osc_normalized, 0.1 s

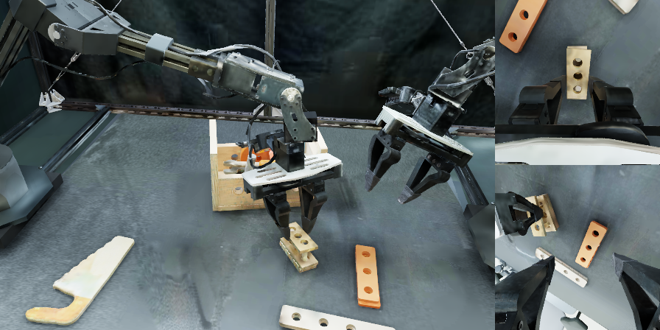R 5 -215 119, -17 43 -89, 23 -86 -46, 60. L -24 -83 48, -14 -9 -99, -52 86 -1, 28. Camera -495 -67 480, 83 11 -55, 13 -99 0

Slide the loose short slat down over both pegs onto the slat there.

[0.000, 0.000, 0.000, 0.000, 0.000, 0.000, -1.00, -0.002, -0.004, 0.002, 0.000, 0.000, 0.000, 0.44]
